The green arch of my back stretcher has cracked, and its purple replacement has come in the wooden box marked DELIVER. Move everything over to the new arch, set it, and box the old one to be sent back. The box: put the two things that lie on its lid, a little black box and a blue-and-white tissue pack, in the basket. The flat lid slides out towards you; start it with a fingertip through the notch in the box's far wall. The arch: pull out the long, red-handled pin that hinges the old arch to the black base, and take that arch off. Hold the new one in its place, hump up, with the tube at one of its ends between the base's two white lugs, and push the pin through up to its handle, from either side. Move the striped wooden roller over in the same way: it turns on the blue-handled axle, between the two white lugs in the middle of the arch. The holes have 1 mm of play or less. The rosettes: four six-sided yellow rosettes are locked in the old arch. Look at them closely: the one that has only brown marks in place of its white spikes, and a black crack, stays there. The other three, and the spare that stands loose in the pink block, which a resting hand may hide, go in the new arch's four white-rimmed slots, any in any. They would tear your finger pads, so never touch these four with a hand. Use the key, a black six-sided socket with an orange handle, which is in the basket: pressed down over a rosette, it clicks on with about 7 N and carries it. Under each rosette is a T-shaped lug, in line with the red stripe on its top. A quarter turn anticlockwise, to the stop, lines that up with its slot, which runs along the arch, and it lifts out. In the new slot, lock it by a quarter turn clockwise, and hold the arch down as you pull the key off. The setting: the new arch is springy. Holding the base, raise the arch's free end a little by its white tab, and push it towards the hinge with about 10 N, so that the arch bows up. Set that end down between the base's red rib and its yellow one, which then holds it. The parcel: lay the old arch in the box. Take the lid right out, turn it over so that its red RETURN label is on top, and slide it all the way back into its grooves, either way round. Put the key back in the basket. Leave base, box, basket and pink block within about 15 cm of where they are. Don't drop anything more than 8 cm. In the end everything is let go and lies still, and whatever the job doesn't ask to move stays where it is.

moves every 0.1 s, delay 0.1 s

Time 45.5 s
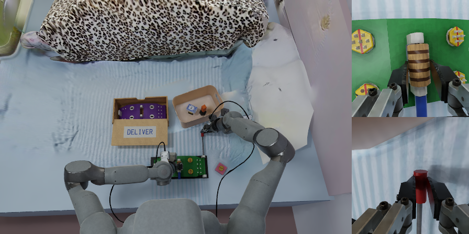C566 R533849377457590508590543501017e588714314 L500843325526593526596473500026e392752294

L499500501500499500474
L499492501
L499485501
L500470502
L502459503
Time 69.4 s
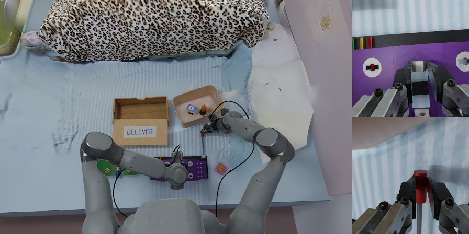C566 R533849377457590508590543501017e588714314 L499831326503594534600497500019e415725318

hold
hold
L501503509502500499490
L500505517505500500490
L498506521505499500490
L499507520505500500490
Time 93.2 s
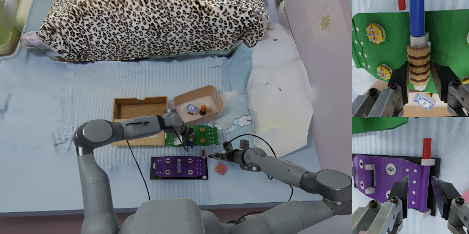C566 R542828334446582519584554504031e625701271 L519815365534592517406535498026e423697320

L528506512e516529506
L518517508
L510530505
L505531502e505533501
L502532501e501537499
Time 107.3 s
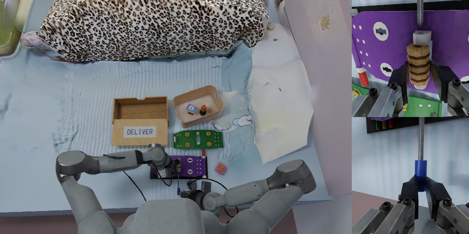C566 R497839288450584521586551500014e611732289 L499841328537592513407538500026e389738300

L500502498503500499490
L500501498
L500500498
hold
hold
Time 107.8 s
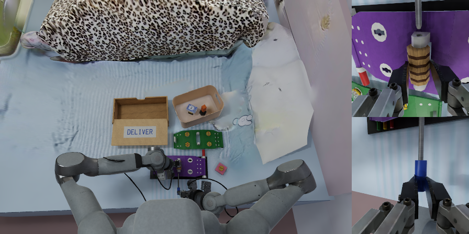C566 R497839288450584521586551500014e611732289 L499841327538591515408538501026e388738299

hold
hold
hold
hold
R500501500 L500500499500501500490
R500501501
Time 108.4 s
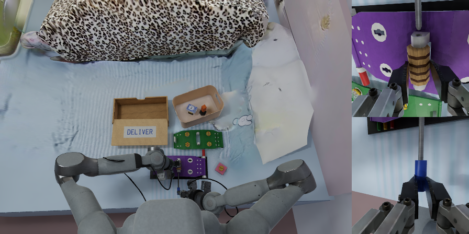C566 R497839289450584521586551500014e611732289 L499841327538591515408538501026e388738299

R500501501501501501490
R499501502
R501502502
R501502505
R500501507
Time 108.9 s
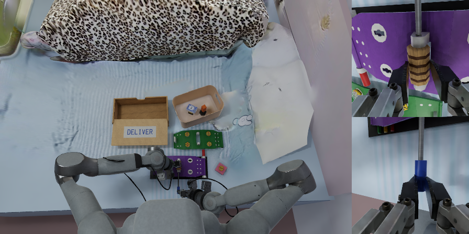C566 R496839290449583522585552499014e611732289 L499841327538591515408538501026e388738299

R501500508
R500499509
R500499510
R500500510
R500500510
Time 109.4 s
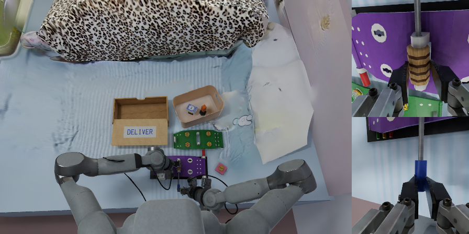C566 R497840293449583522585552499014e612731289 L499841327538591515408538502026e388738299

R500499506
R500499504
hold
hold
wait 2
R500499507 L500499500499500501490
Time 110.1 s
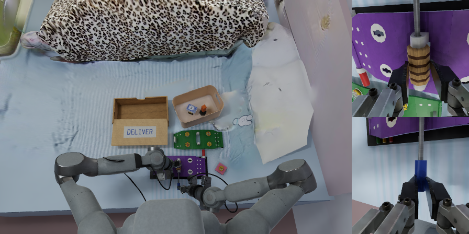C566 R497840295449583522585552499014e612730290 L498841327538591515408538501026e388738299

R500499513
R500499517 L500499503
R500499517 L499499502
R500499517500500500490 L499499502
R500499517 L499499502
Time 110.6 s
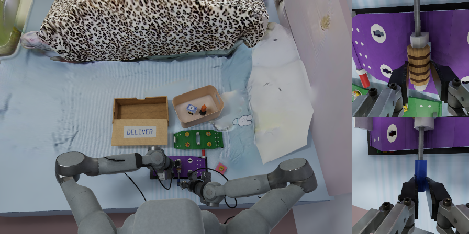C566 R497840301449584521585552499014e612729290 L499841326537592514407538501026e388738300

R500499517 L499500502
R499499515500499500490 L499500502
R499499510
R499499509e501502497
R498499508e501503497
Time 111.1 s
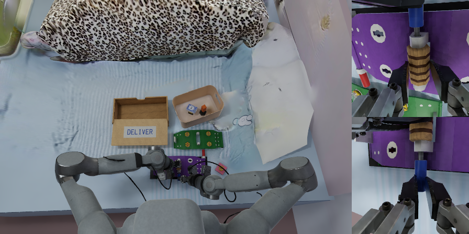C566 R497839307449584521585552499014e612727291 L499841327537592514407538501026e388738300

R498499509
R498498507
R497498507
R496497508
R497497507
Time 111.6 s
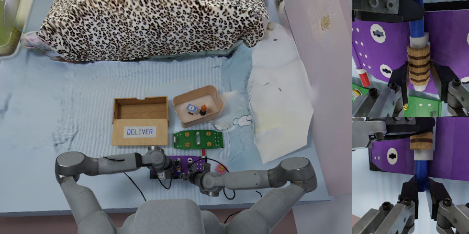C566 R497839310449584520586552499014e612728290 L498841327537592514407538501026e388738300

R498497506
R498497505 L501500498
R498497505 L501500498
R498497505 L501500498
R498497505 L501500498
R498498505 L501500498
R498498504 L501500498
R498498504 L501500497
R499499502500500501521 L501500497
R500500500500500500521 L501500497
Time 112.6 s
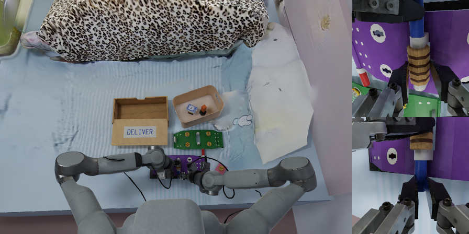C566 R496839311449584520585552499016e612727290 L498841328537592514407537501026e388738300

R501500499500500500518 L501500497
R502503494499500499506
R514484491 L501499502
R526466488499499498500 L501499502
R535465500501496496516
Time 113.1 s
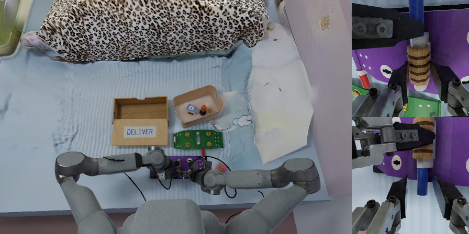C566 R500834312450584521586552500034e614724287 L498841327537592514407537501026e388738300

R536471511503492493516e524476464
R535480519504493492512e517484471
R528484520503494494500
R527487518502494494500
R519493513502497496500
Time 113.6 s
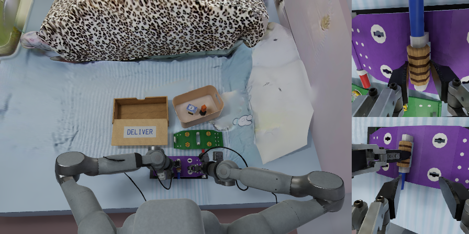C566 R516821319456588520590542513049e624714273 L498841327537592514407537501026e388738300

R515496516502497496500
R517497520501495494500
R519494528502495494500
R514497530502496495500
R509501533502496496500
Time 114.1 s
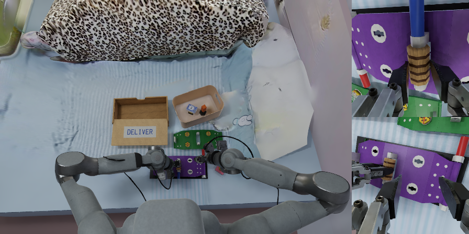C566 R524817330462590520592534522050e624710273 L498841327537592514407537501026e388738300

R507502535501496495500
R507503521500498497500
R506502521501498497500e494501511
R507504525501497496500
R506503533501496496500
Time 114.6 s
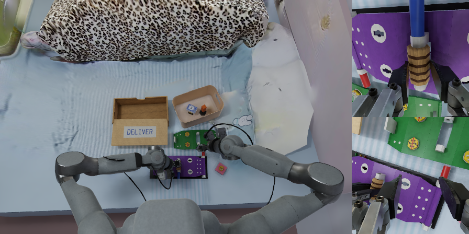C566 R527816345466591521592528528050e621709280 L498841327537592514407538501026e388738300

R506504520500498497500
R507503523501498497500
R507504527500496496500e486490521
R508503535501497495500e482487525
R508504521501498496500
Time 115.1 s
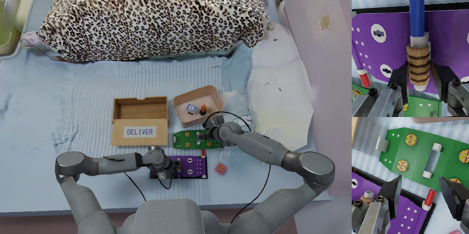C566 R529815363469593522591522535050e614707290 L498841327537592514407538501026e388738300

R508505519500498496500
R508506525500497496500
R508503535501496495500e478487523
R508504522500498496500e482483517
R510504522501498496500
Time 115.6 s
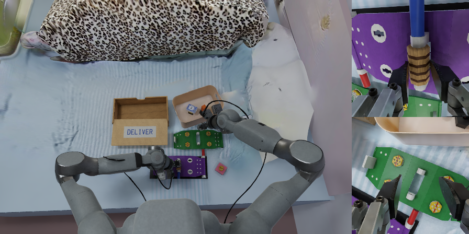C566 R530815375473593523590517540050e607703299 L498841327537592514407538501026e388738300

R511506526501497496500
R510505533501497495500e475490521
R508506520500499496500e478487516
R510504522501498496500
R511505527501497495500
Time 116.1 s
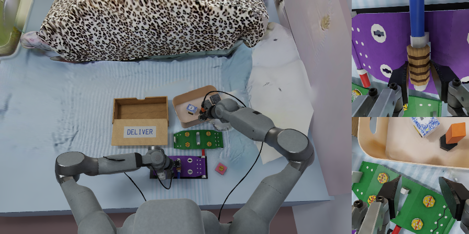C566 R533814390476594524588510546050e596697308 L498841327537592514407538501026e388738300

R511505534501497495500
R509507520500499497500e475492515
R511510520500499496500e472492515
R512511526500497494500
R511510531501498495500
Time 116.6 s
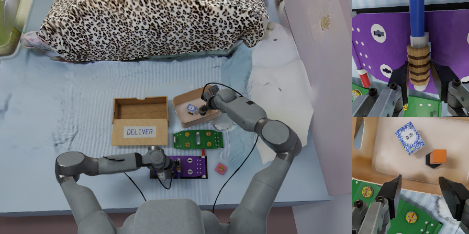C566 R534814403480595525586505551050e586695314 L498841327537592514407538501026e388738300

R511511516500500497500
R509517507e481502509
R506521504e478503509
R507521505499499497500
R508518504
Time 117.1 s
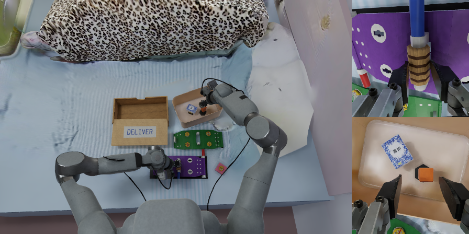C566 R536819412481595526585502552050e575698320 L498841327537592514407538501026e388738300

R506517502
R504514500e487503505
R504513500e486501505
R506512500
R506512502
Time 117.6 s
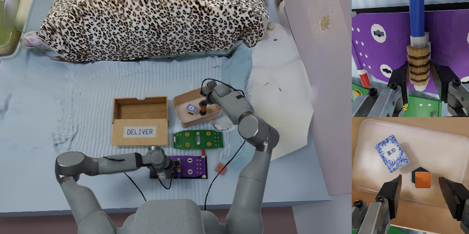C566 R536823414482595526585502552050e570701322 L498841327537592514407538501026e388738300

R505514499
R504511497
R504507497e495500501
R503506497e495499501
R504505497
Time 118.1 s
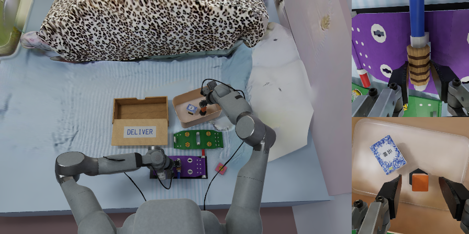C566 R536826414482595526585502552050e568702322 L498841327537592514407538501026e388738300

R504504498
R504504497
R504504497
R503504497
R503505496
R504505496
R504505496
R504505496
R504505496
R504505497
R503504498
R502504498
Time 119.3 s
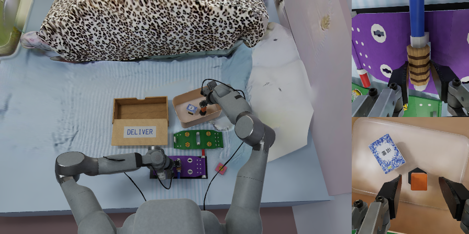C566 R536826414482595526585502552050e568702322 L498841327537592514407538501026e388738300

R502503498
R502503498
R501502499
R501502499
R501502499
R501502499
R501502499
hold
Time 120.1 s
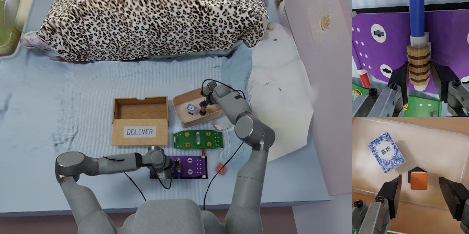C566 R537827414482595525585502552050e567703322 L498841327537592514407538501026e388738300

hold
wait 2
R500509500
R499516500
R498519499
R498510500
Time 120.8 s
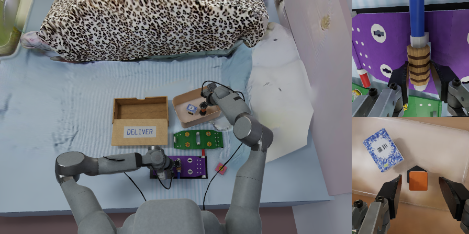C566 R537832414483595525585501552050e567706323 L498841327537592514407538501026e388738300

R498507500501499500500
R498507501
R499509499
R499508500
R499507501
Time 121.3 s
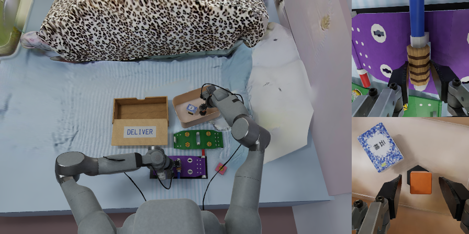C566 R537836414483595526585501552050e565709323 L498841327537592514407538501026e388738300

R498508500
R498507500e493504502
R498504500500499500460e494501501
R500501500500499500460
R500499501500500500461
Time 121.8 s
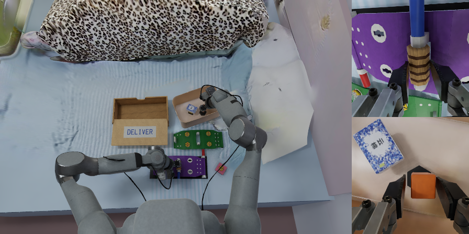C566 R536838414483595526585501553032e564711324 L498841327537592514407538501026e388738300

R500500500500500500477
R500500500500500500477
R499499500500500500477
R499499500
R499500500
R499500500
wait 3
R499478500
R500456500
R501441504
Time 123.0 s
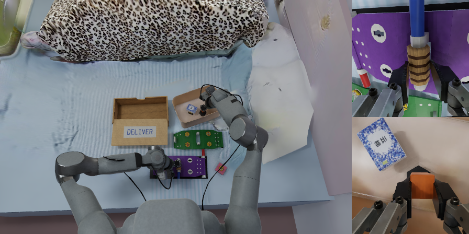C566 R536831413483595525585501553024e565705323 L498841327537592514407538501026e388738300

R501443502
R500447499
R500447499
R504459487500505502490
R507473475500510503490
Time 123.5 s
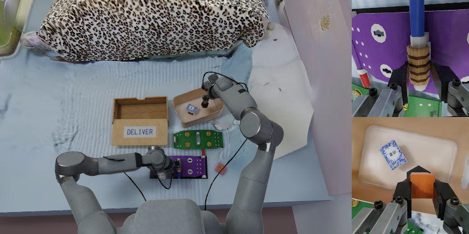C566 R538805413484595527587501550024e571686318 L498841327537592514407538501026e388738300

R504490476499506502490
R500496474499505503490e507479489
R504498470499510504490e511477486
R512499466499511502490
R509500465499511503490
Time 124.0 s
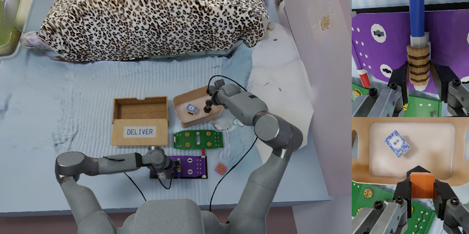C566 R542803399484595528594506534024e579675311 L498841327537592514407538501026e388738300

R507499463498511504490
R507499465498510503490
R507504467499510503490
R507509466499510504490
R506510472499508503490
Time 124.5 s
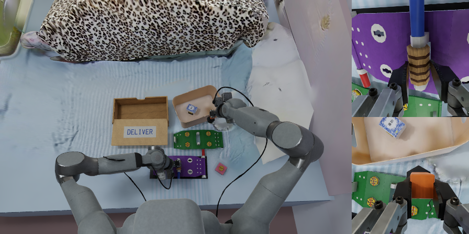C566 R546805383485594530598512514024e589672303 L498841327537592514407538501026e388738300

R502518483499505502490
R500527489500503501490e513523502
R502532488499503501490e515528503
R498527491
R496521497
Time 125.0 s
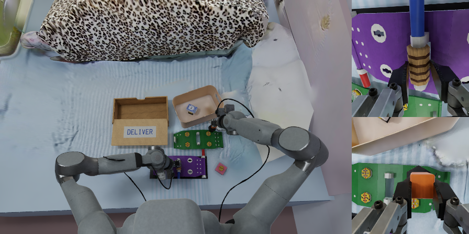C566 R547817376485594530599513508024e595679303 L498841327537592514407538501026e388738300

R497517500
R497514501e504515503
R497510501e506515501
R498508500
R498507501
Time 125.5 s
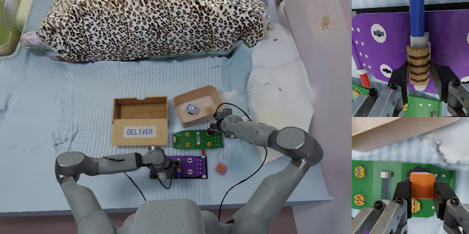C566 R546824375485594529599514508024e596685305 L498841327537592514407538501026e388738300

R499506502
R498504502
R498504502
R497505502e504509500
R498503501e504508499
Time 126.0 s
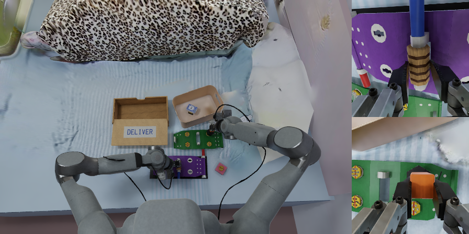C566 R546827376485594530599513508024e596688306 L498841327537592514407538501026e388738300

hold
R500499502
R500499502
R499499501
R499498501
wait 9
R498502499
R497504499
R498506498500501500490
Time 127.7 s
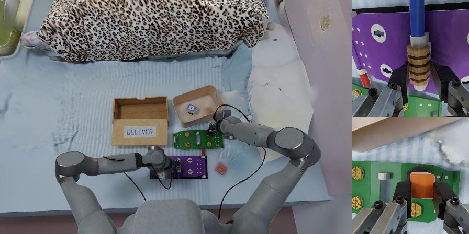C566 R545827376484594530599514508024e596689306 L498841327537592514407538501026e388738300

R498507498
R498507499
R498506500
R500503501
Re503504499
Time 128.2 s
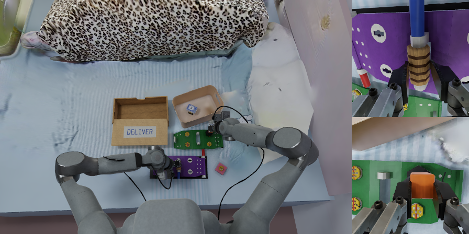C566 R545830375485594530599514507024e596691306 L498841327537592514407538501026e388738300

Re503503499
hold
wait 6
R500501500
R500502500
R500503499
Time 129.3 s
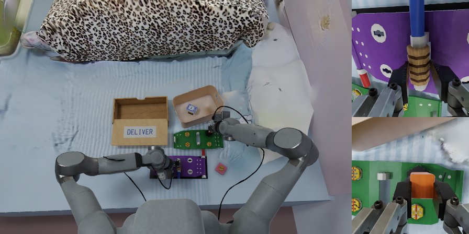C566 R545830376485594530599514507024e596692306 L498841327537592514407538501026e388738300

R499503498
R499505496
R499506494499500500490
R499507495499497500490
R499507497500494500490
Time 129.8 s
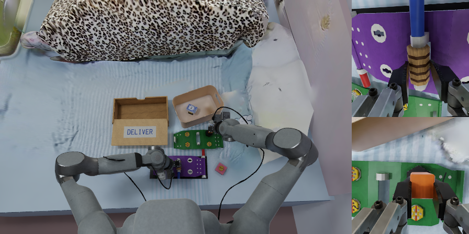C566 R545831375485594530599514507024e596692306 L498841327537592514407538501026e388738300

R500505499500496500490
R500503498
R500503498
R500503498
R500503498
R501503497
R501503497
R500503497
R500501499501493500490
R500499500502486500490
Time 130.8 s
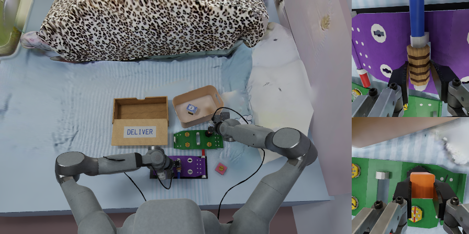C566 R544832375483594530598514514024e596693307 L498841327537592514407538501026e388738300

R502500500502483500490
R502500500502482500490
R502500500502482500490
R502500500503481500490e503503498
R502500500503481499490e503504499
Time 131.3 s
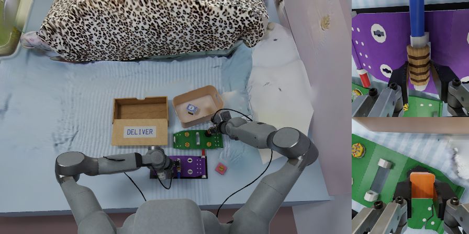C566 R544832375473592527588513545024e596692307 L498841327537592514407538501026e388738300

R502500500502482500490
R501500501502482500490
R502501501503481500490
R501501500503481500490
R502501500502482499490
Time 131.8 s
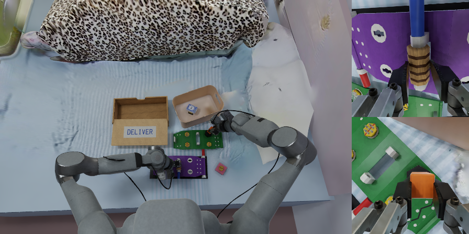C566 R544832375464591520567510574024e595693308 L498841327537592514407538501026e388738300

R502500501502481499490
R502500501503481500490e497508504
R503501501503481500490e498510503
R501501501502481500490
R501501501503481499490
